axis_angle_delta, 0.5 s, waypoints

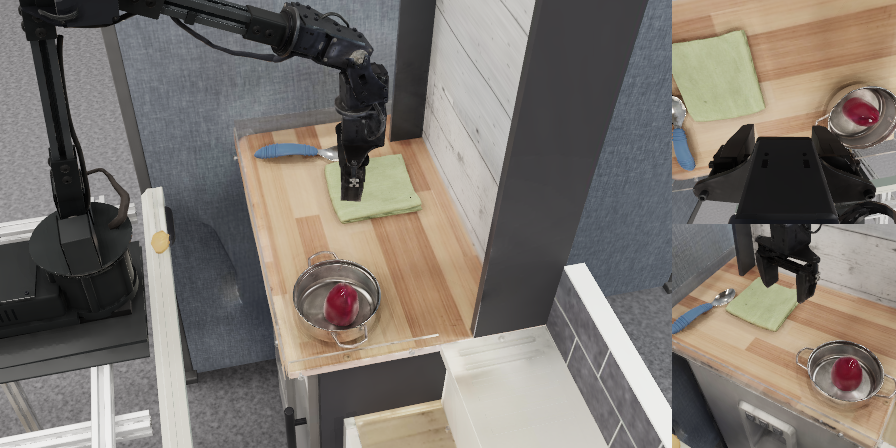R 297 24 103, -3 -4 -100, -19 -98 5, 56. Camera 135 -618 702, 15 68 -72, 98 -22 0

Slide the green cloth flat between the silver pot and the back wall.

position: 4.5 2.9 -5.4; rotation: 0.19 -0.02 0.98 10.0
